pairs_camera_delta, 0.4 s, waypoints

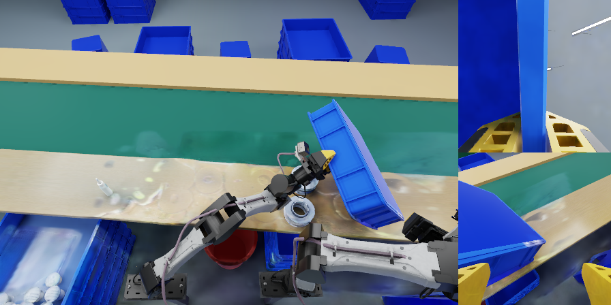R 494 183 596, 48 -30 83, 82 49 -30, 82. L 325 7 797, 70 -61 -36, -64 -32 -70, 13. Camera 974, -1 -57 -82

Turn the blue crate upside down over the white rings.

R: grip=-1 | L: position x=+2 y=-2 z=+25 rotation rx=-2.9 ry=-4.7 rz=-2.1 grip=-13
